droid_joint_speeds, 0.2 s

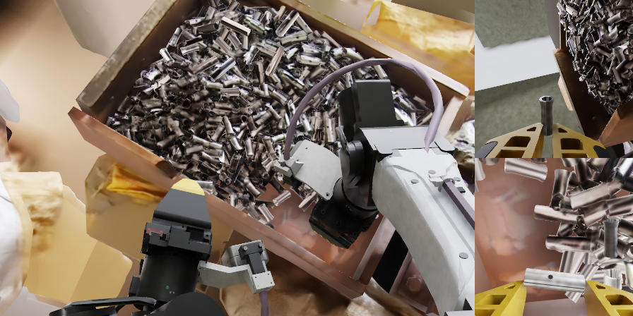R joints 19 109 71 -48 -1 -51, 333 -111 27, 6 5 -100, 94 -34 4, 42. L joints -60 71 22 22 -65 75, 265 73 162, 97 13 -18, -20 16 -97, 5. Camera 108 -28 702, 36 10 -93, 27 -96 0

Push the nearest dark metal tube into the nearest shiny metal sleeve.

[0.00, -0.01, 0.00, 0.00, 0.00, 0.00, 0.81, 0.00, 0.00, 0.00, 0.00, 0.00, 0.00, 1.00]
